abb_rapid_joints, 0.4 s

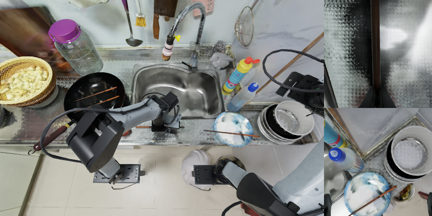R joints -37 73 100 -83 0 0, 217 -394 334, 45 -33 -83, -60 -80 0, 98. L joints -41 102 59 -48 -1 49, 221 40 13, 0 1 -100, -100 0 0, 6. Camera 4 8 709, 42 2 -91, 1 -100 -2
T_ROB_R: MoveAbsJ [-37.4,73.3,100.3,-82.9,-0.2,-0.1], vmax, fine, tool0;
T_ROB_R: g_MoveTo 98.0;
T_ROB_L: MoveAbsJ [-41.3,101.5,59.2,-48.2,-0.7,49.1], vmax, fine, tool0;
T_ROB_L: g_MoveTo 5.8;

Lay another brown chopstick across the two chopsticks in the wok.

T_ROB_R: g_MoveTo 98.2;
T_ROB_L: MoveAbsJ [-33.9,105.4,77.0,-63.4,-0.2,48.9], vmax, fine, tool0;
T_ROB_L: g_MoveTo 0.0;
